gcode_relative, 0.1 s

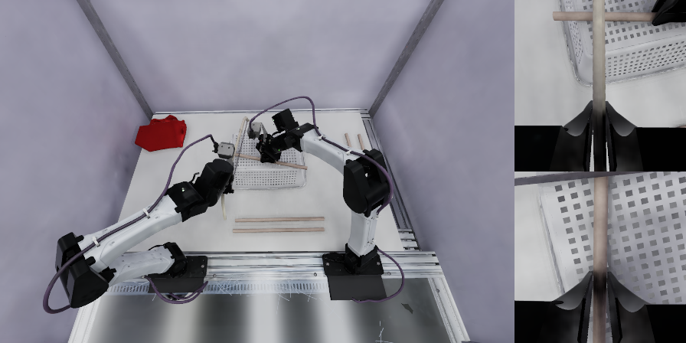R 384 -1 124, 17 69 -71, 97 -24 0, 14. L 260 122 195, 81 -18 -56, -22 -98 -1, 10. Camera -114 14 860, 51 1 -86, -1 -100 -2

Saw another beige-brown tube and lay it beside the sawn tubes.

T1 G91 G1 X0.0 Y0.0 Z0.0 A0.0 B0.0 C0.0 S0.0
T2 G91 G1 X-11.8 Y6.5 Z0.1 A0.1 B0.0 C-1.0 S0.0
